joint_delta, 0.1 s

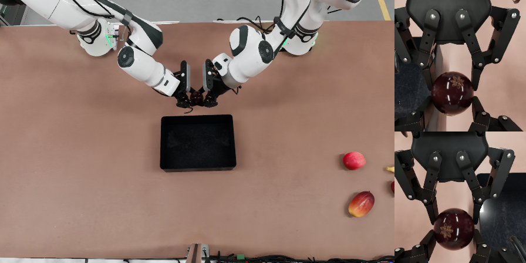R joints -13 30 61 -130 1 169 -54, 384 -10 169, -1 57 -82, 100 3 1, 57. L joints -32 14 -21 -129 -57 162 91, 383 24 167, 3 -57 -82, -100 -3 -1, 58. Camera 846 30 1064, -33 -2 -94, -1 100 -2

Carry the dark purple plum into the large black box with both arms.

R528545453581477452487460 L510555528576552466483461
